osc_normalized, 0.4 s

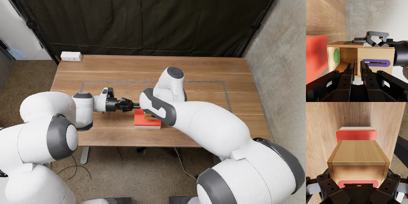R 499 -23 185, 0 26 -97, -100 2 0, 81. L 504 64 202, -3 -100 -9, 0 -9 100, 12. Camera 80 -10 1050, 47 -1 -88, -1 -100 1

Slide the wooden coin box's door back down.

[0.000, 0.000, 0.000, 0.000, 0.000, 0.000, -0.41, 0.001, 0.012, 0.081, 0.000, 0.000, 0.000, 0.72]
